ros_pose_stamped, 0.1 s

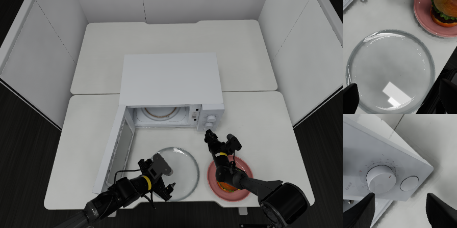R 402 -160 109, 87 8 -48, -38 -53 -76, 57. L 217 53 204, 35 -46 -82, -80 -61 0, 89. Camera 58 17 995, 46 1 -89, -2 -100 -2
right_pose: {position: {x: 0.4022, y: -0.1599, z: 0.1089}, orientation: {x: -0.762, y: 0.401, z: -0.427, w: 0.275}}
right_gripper: {position: 0.0568}
left_pose: {position: {x: 0.2174, y: 0.0531, z: 0.2038}, orientation: {x: 0.854, y: -0.424, z: 0.270, w: 0.134}}
left_gripper: {position: 0.0891}

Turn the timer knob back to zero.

right_pose: {position: {x: 0.4067, y: -0.1558, z: 0.1148}, orientation: {x: -0.741, y: 0.376, z: -0.490, w: 0.264}}
right_gripper: {position: 0.0563}
left_pose: {position: {x: 0.2173, y: 0.0530, z: 0.2038}, orientation: {x: 0.854, y: -0.424, z: 0.270, w: 0.134}}
left_gripper: {position: 0.0900}
